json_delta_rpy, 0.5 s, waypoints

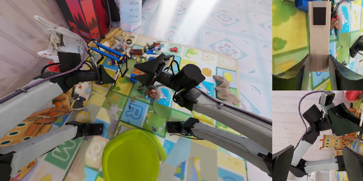R 256 -11 280, 52 85 3, 3 2 -100, 86. L 278 136 154, 36 -77 -53, -30 -64 71, 30. Camera 62 7 571, 34 -3 -94, -2 -100 2

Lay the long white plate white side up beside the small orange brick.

{"right": {"position": {"x": -1.7, "y": -2.7, "z": -16.5}, "rotation": {"roll": -1.9, "pitch": 2.6, "yaw": 0.9}, "grip": 1.00}, "left": {"position": {"x": -34.4, "y": -24.2, "z": -58.2}, "rotation": {"roll": 32.9, "pitch": -6.9, "yaw": -11.0}, "grip": 0.00}}
